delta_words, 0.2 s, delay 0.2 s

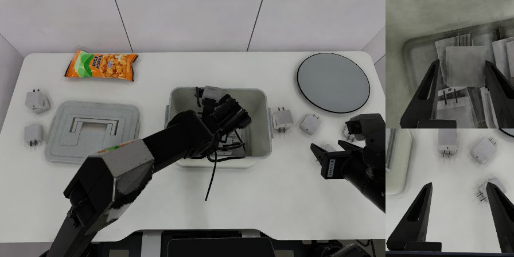R 294 497 165, -7 70 71, 100 0 10, 60. L 40 612 268, 10 83 55, 98 1 -19, 50. Camera 673, 0 92 38, 100 0 0

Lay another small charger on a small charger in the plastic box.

R right 0 open 1 L left 38 up 100 near 20 tipaway 2 ccw 1 tipright 3 open 1
